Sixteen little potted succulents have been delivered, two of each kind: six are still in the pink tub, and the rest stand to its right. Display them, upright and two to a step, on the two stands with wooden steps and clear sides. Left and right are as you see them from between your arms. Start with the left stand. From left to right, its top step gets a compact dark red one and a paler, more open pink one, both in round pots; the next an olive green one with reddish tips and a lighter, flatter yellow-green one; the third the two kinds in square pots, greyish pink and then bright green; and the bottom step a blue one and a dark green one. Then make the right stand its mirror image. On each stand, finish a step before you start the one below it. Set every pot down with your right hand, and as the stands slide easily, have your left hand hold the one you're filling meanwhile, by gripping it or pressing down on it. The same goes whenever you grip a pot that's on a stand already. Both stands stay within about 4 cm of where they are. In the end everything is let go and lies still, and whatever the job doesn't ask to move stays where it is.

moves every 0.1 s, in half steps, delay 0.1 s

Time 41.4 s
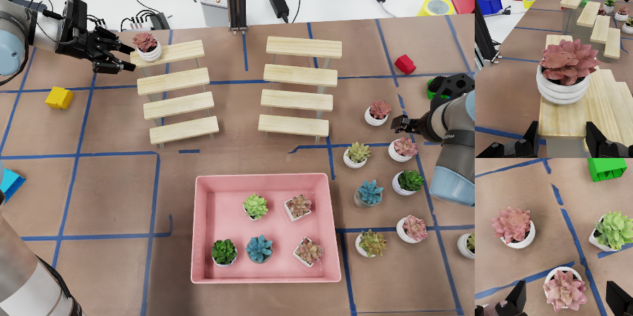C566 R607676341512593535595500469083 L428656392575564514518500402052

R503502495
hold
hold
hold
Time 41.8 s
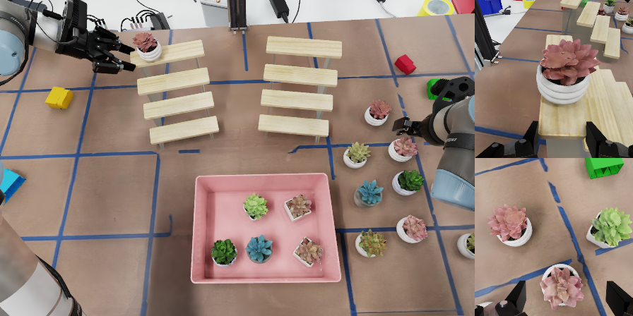C566 R608676340512593536595500468083 L428656392575564514518500402052

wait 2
R500512500
R500524500
R500536500
R499544498
R499548498
R499550498
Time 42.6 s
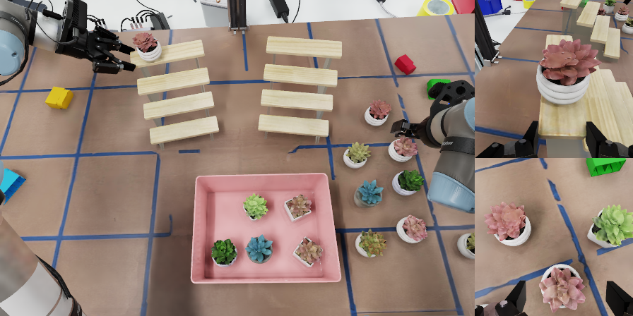C566 R608680341512593536595501468083 L428656392575564514518500402052

R499544498
R499546498
R499546498
R499548498
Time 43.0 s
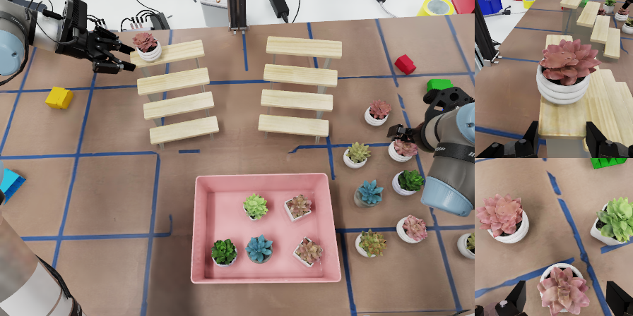C566 R608685340512593536595501468083 L428656392575564514518500402052

R499550498
R499552498
R500552500
R500550500
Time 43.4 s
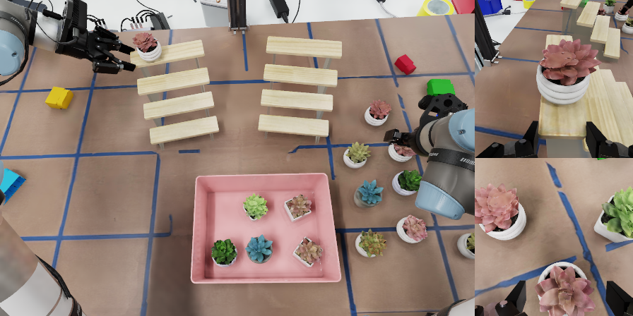C566 R608691340512593536595501468083 L428656392575564514518500402052

R500542500
R499536498
R499524498498500501460
R499516498498500501460
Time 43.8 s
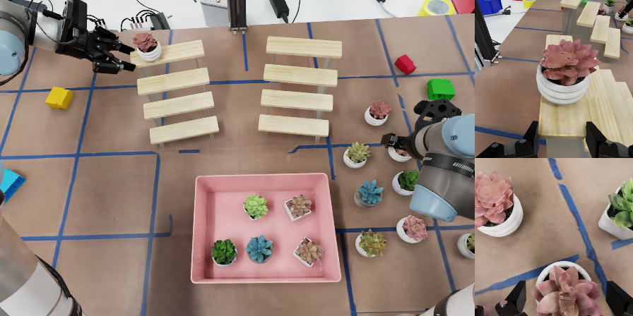C566 R608695340512593536595501468083 L428656392575564514518500402052

R499510498498500501460
R500506500
R500504500499500498460
R500504500499500498460
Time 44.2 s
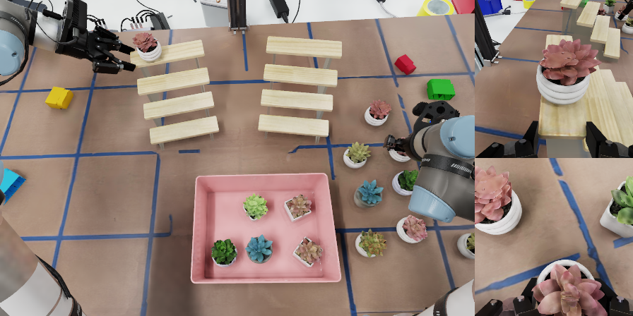C566 R608697340512593536595501468062 L428656392575564514518500402052

R500504500499500498460
R499504498500500500460
hold
R499504498
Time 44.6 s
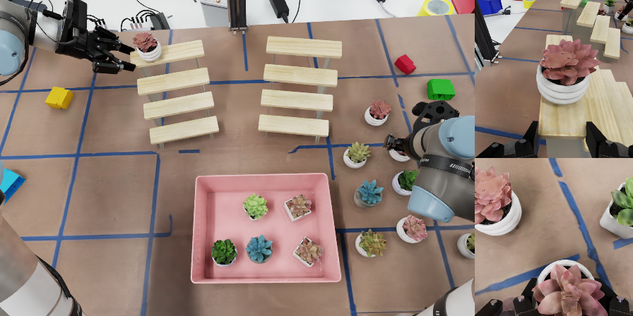C566 R608697341512593536595500468062 L428656392575564514518500402052

R499504498
R499504496
R499478496
R499452496
R487414500
R480378509
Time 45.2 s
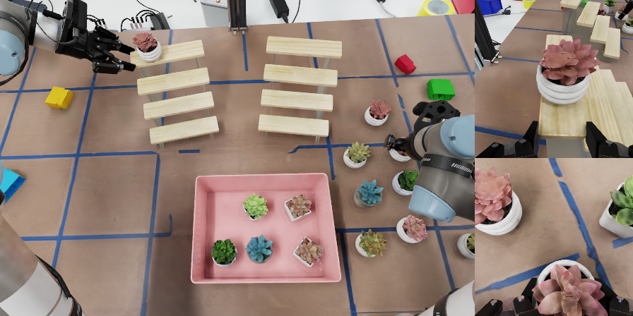C566 R608695340512593535595500468062 L428656392575564514518500402052

R451368523
R424368531
R400376541
R385382546
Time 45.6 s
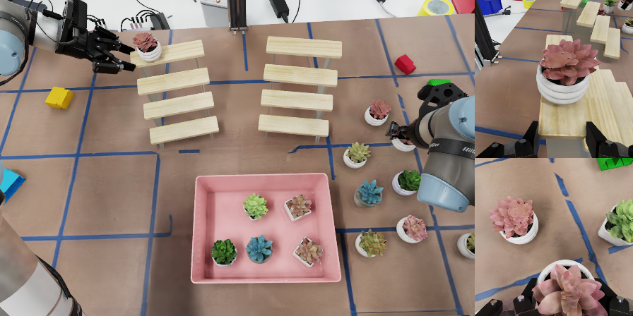C566 R603681342512593535595500468062 L428656392575564514518500402052

R376388551
R370390553
R368390554
R368390552
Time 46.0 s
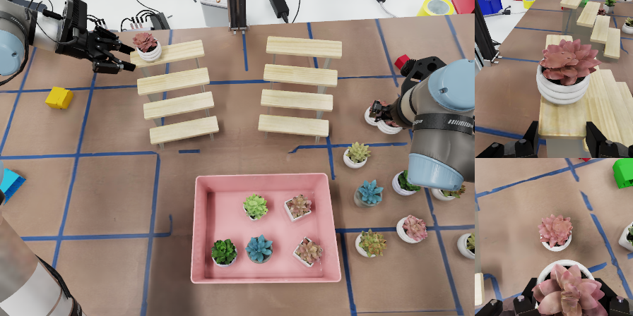C566 R589668348512593535595500468062 L428656392575564514518500402052

R399416539
R431440527
R461464515
R479480507
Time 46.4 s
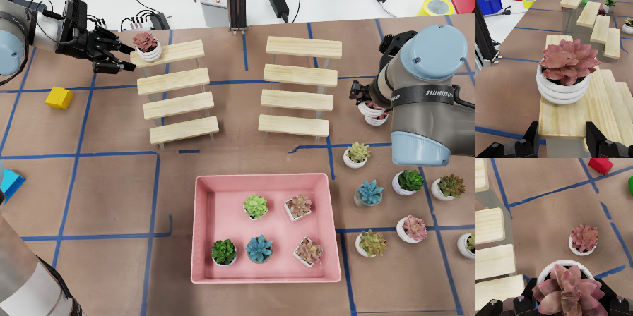C566 R576658353512593535595500468062 L428656392575564514518500402052

R490488503
R494492502
R498494501
R500496500
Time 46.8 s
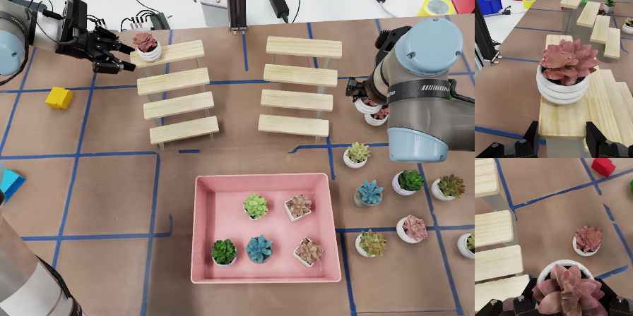C566 R574656354512593535595500468062 L428656392575564514518500402052

hold
hold
hold
hold
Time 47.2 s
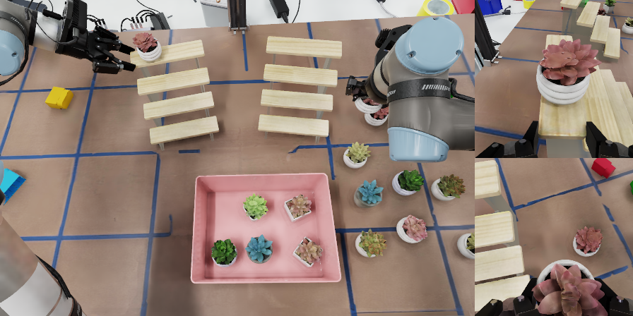C566 R574656354512593536595500468062 L428656392575564514518500402052

hold
R496500506
R478494524498494501490
R452486552498484501490
R417478586498474501490
R378470616498462501490
R339464639498454501490
